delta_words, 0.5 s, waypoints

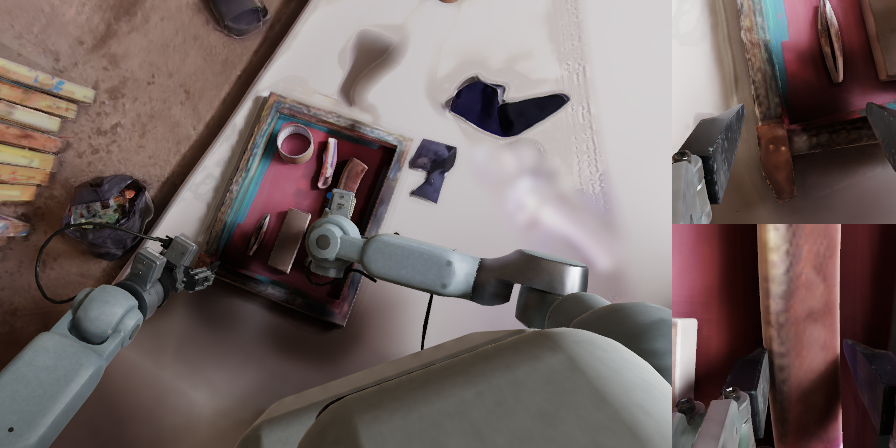R 3 1184 250, 3 96 27, 98 3 -22, 42. L -268 1054 170, 26 85 46, 87 0 -50, 68. Camera 1206, 0 98 22, 100 0 0

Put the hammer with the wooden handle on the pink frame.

R left 1 down 2 away 2 tipaway 0 close 42 L right 0 open 1
